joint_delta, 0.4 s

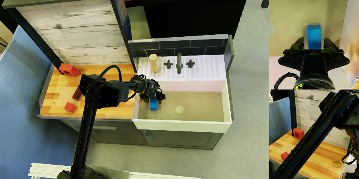R joints -20 51 6 9 26 -30, 351 -127 -60, 10 1 -99, -3 100 0, 43. Camera 11 -251 700, 44 24 -87, 15 -97 -19

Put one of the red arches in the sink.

R495439507486554501501
